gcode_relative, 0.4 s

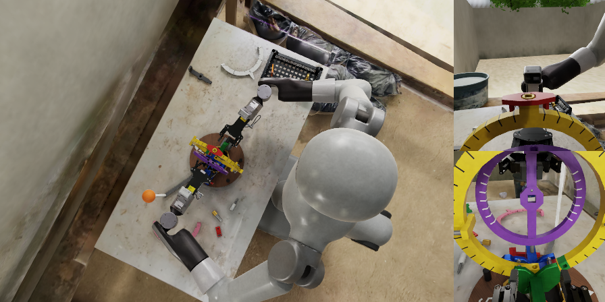R 347 -59 160, 24 96 -17, 97 -24 1, 49. L 365 57 256, -15 -98 -15, -99 16 -1, 14. Camera 256 127 1434, 6 -12 -99, -91 -42 0

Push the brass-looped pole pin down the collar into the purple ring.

T1 G91 G1 X0.0 Y0.0 Z0.0 A0.0 B0.0 C0.0 S49.6
T2 G91 G1 X-0.3 Y-5.0 Z-0.7 A0.0 B0.0 C0.0 S0.0
